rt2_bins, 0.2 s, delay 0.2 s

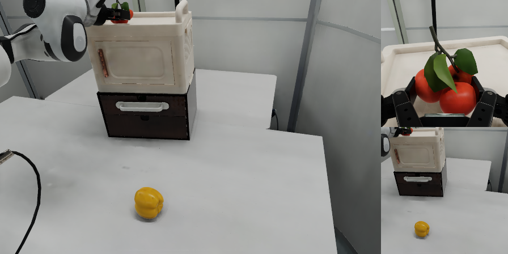R 923 84 467, 95 10 -30, 10 -100 0, 72. Camera 144 -566 662, 74 38 -56, 43 -90 -5

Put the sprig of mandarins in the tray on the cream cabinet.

0 128 128 128 128 128 128 163
